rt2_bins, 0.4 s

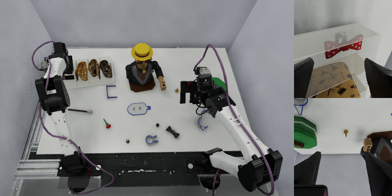R 292 -227 180, 71 7 -70, -7 100 4, 91. L 556 440 44, 40 34 -85, 87 13 47, 85. Camera -170 17 962, 50 -3 -87, -2 -100 3

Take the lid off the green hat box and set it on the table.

0 128 128 128 128 128 128 1 131 129 165 127 126 128 15
